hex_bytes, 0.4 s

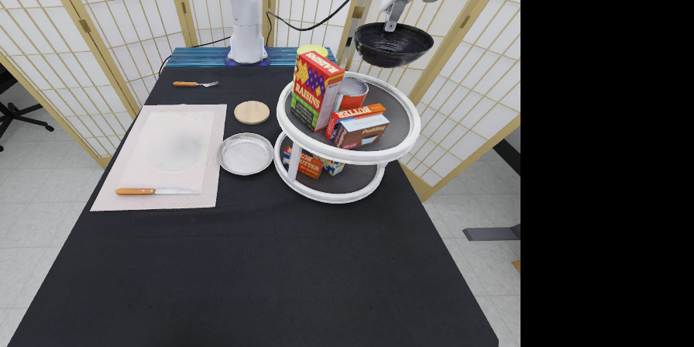R 272 156 511, -11 93 -36, -28 -38 -88, 3. Camera 459, 0 79 61, 100 0 0

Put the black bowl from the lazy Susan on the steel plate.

7E6845775800800800FFF
